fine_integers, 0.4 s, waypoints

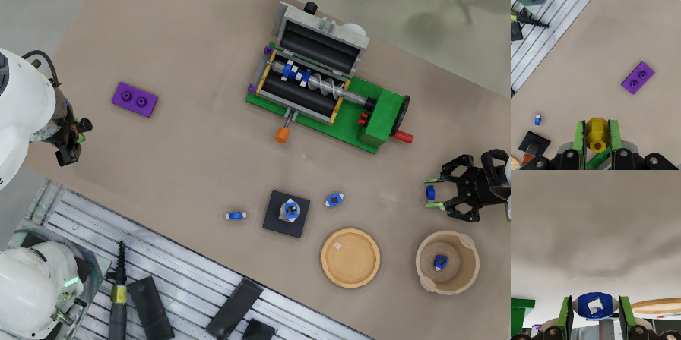R 529 -281 36, -34 58 -74, -86 -50 0, 43. L 303 356 344, 0 0 -100, 72 70 0, 23. Camera 275 16 1325, 10 5 -99, 44 -90 0
52904,-28057,3578,-22838,13101,8856,4302,30255,35611,34359,-12184,-28932,38,2261

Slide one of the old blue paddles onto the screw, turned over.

50655,-24717,14858,-26532,11960,4270,266,30247,35592,34336,-12164,-28943,48,0
